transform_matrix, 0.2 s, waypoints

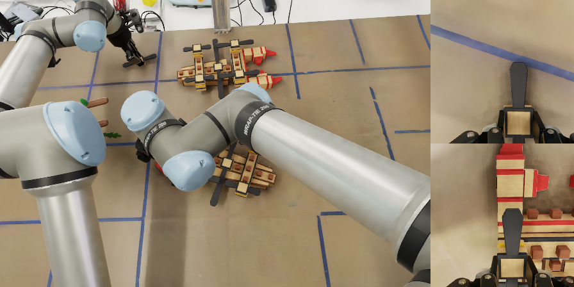R 416 77 81, -6 -19 -98, 94 -34 0, 31. L 881 301 17, 6 -18 -98, -95 -31 0, 31. Camera 181 -18 786, 41 5 -91, -2 -100 -7
right matrix: 0.333 0.941 -0.064 0.416 0.921 -0.339 -0.191 0.077 -0.201 0.005 -0.980 0.081; gripper: 0.031
left matrix: 0.308 -0.949 0.062 0.881 -0.932 -0.314 -0.183 0.301 0.193 -0.002 -0.981 0.017; gripper: 0.031

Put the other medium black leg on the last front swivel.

right matrix: 0.333 0.941 -0.063 0.416 0.921 -0.339 -0.190 0.077 -0.200 0.005 -0.980 0.081; gripper: 0.004
left matrix: 0.308 -0.949 0.063 0.881 -0.932 -0.314 -0.183 0.301 0.194 -0.002 -0.981 0.017; gripper: 0.000
